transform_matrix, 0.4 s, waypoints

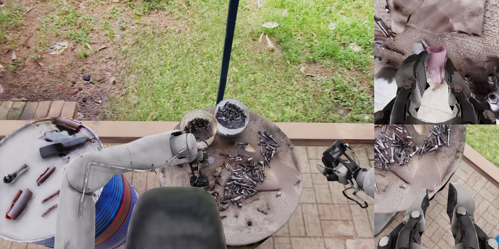R 399 -492 192, 54 45 -71, 64 -77 0, 27. L 457 -66 48, 13 -30 -95, -9 95 -31, 22. Camera 64 -34 1136, 46 2 -89, 2 -100 -1
right matrix: 0.541 0.644 0.541 0.399 0.459 -0.765 0.452 -0.492 0.705 0.004 -0.709 0.192; gripper: 0.027
left matrix: -0.988 -0.087 0.126 0.457 -0.121 0.948 -0.295 -0.066 -0.094 -0.307 -0.947 0.048; gripper: 0.022

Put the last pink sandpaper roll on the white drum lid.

right matrix: 0.541 0.644 0.541 0.399 0.458 -0.765 0.452 -0.492 0.705 0.004 -0.709 0.192; gripper: 0.028
left matrix: -0.988 -0.088 0.129 0.458 -0.123 0.947 -0.298 -0.065 -0.096 -0.310 -0.946 0.067; gripper: 0.000
